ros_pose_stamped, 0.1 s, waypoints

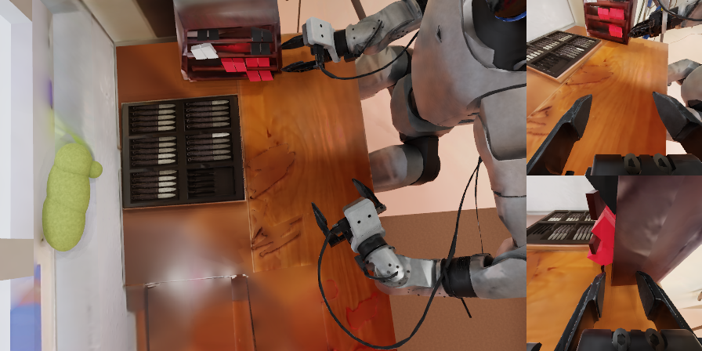R 247 -112 45, 92 -1 -39, 0 -100 1, 38. L 182 177 71, 36 -83 -42, -91 -40 1, 81. Camera 323 249 841, -1 -16 -99, -100 9 0
right_pose: {position: {x: 0.2471, y: -0.1124, z: 0.0449}, orientation: {x: 0.834, y: 0.003, z: 0.552, w: 0.007}}
right_gripper: {position: 0.0383}
left_pose: {position: {x: 0.1817, y: 0.1772, z: 0.0709}, orientation: {x: 0.709, y: -0.458, z: 0.447, w: 0.298}}
left_gripper: {position: 0.0807}

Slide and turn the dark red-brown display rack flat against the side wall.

right_pose: {position: {x: 0.2539, y: -0.1111, z: 0.0462}, orientation: {x: 0.834, y: -0.016, z: 0.552, w: 0.010}}
right_gripper: {position: 0.0379}
left_pose: {position: {x: 0.1822, y: 0.1775, z: 0.0711}, orientation: {x: 0.709, y: -0.456, z: 0.447, w: 0.298}}
left_gripper: {position: 0.0822}
